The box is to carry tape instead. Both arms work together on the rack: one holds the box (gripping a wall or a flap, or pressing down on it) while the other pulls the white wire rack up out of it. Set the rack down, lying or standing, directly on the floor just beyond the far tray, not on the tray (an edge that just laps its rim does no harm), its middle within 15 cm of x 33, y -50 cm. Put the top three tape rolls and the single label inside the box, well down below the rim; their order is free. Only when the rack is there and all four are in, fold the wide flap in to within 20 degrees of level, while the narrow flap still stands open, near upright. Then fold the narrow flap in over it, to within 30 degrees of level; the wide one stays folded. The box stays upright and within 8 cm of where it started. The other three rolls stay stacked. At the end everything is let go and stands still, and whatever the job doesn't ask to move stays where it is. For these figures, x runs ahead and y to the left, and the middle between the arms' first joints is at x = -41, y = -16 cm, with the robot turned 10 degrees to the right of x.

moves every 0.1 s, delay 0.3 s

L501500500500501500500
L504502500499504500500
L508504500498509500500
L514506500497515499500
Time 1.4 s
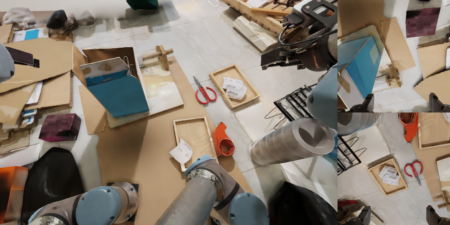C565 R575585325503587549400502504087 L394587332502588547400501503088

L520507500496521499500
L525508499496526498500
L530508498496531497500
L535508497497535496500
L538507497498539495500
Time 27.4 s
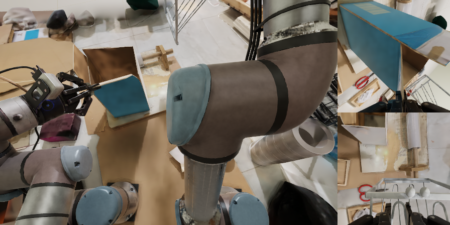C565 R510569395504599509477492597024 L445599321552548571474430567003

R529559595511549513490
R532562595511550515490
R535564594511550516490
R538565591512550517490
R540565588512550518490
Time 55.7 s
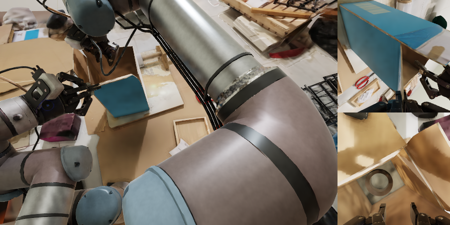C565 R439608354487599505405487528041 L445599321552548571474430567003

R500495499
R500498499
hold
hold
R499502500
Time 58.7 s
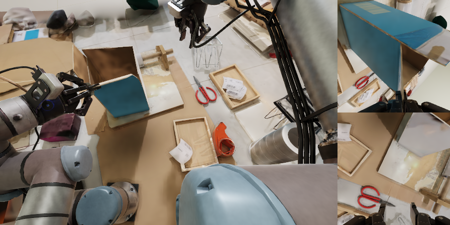C565 R520602367494600507432491573041 L445599321552548571474430567003

R624508439498531499500
R601507447498526499500
R607511432498530499500
R605514420497533499500
R582512433498526499500
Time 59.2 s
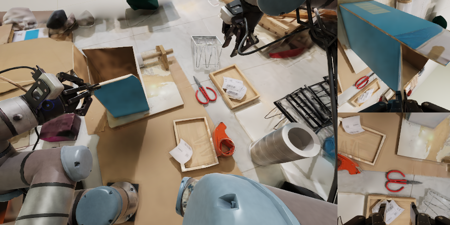C565 R556603357497600506455493589041 L445599321552548571474430567003

R581515422497529500500
R575518415497531500500
R572521407497533500500
R565523403497534500500
R554524406497532500500
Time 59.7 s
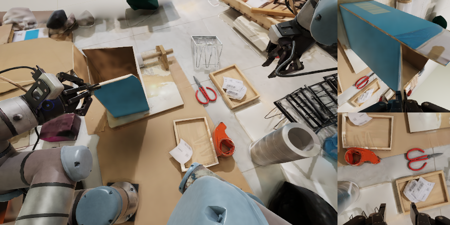C565 R586607336500600504484496599041 L445599321552548571474430567003

R542523414498530501500
R531521426498525501500
R522517441499521501500
R514513457499515500500
R508508473499509500500
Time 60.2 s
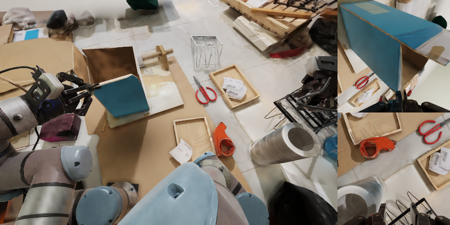C565 R605614309500600501518499598041 L445599321552548571474430567003

R504504484500505500500
R502502492
R501501496
hold
hold
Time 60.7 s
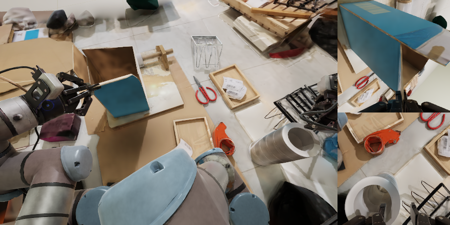C565 R610617297500600500532500595041 L445599321552548571474430567003

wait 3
R500505500
R500512500
R501517501
R501521501
R501522501
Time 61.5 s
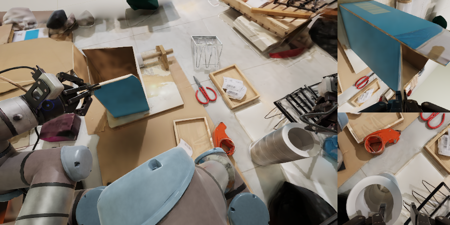C565 R610618296500600500533500594041 L445599321552548571474430567003

R501522501
R501521501
R501519501
R501518501
R501516501
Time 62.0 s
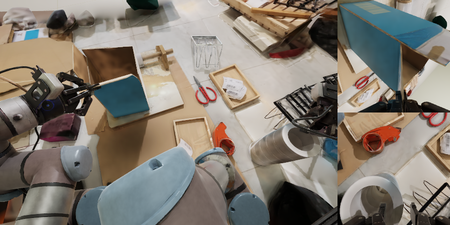C565 R610624296500600500533500594041 L445599321552548571474430567003

R501515501
R500514501
R500512501
R500510501
R500507501
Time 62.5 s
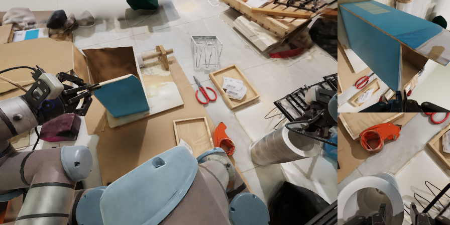C565 R610629297500600500533500594041 L445599321552548571474430567003

R500505501
R500503500499500500460
R500502500499500500460
R500501500499500500460
hold
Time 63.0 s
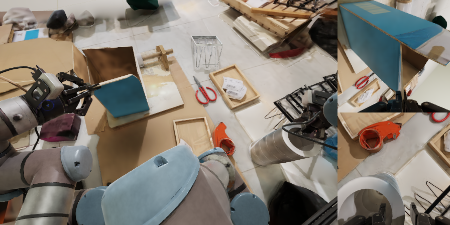C565 R610632297500600500533500594041 L445599321552548571474430567003

R500500501500500500470
R500500500500500500478
R500500500500500500478
R500500500500500500478
hold
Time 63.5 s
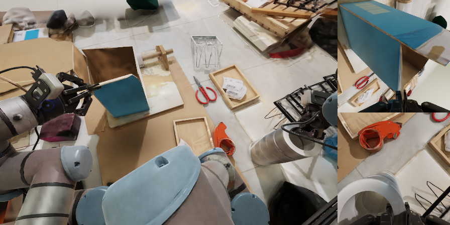C565 R610632297500600500533500594021 L445599321552548571474430567003

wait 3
R500494500
R500488500
R500482500
R501481500
R501485500
R500489500
R500493500
R500496500
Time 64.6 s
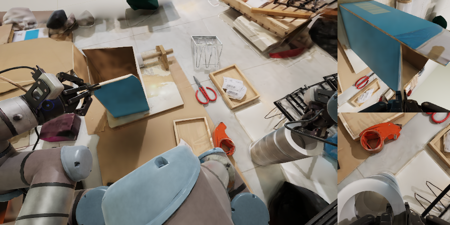C565 R610629297500600500533500594021 L445599321552548571474430567003

R500497500
R501498500
hold
hold
hold
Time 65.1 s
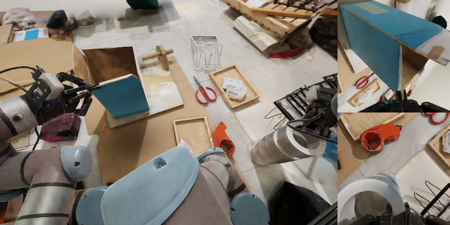C565 R610627297500600500533500594021 L445599321552548571474430567003

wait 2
R499499503
R497496510500497500490
R494490522501493500490
R488485536501487500490
R481478551501482500490
R472472567502477500490
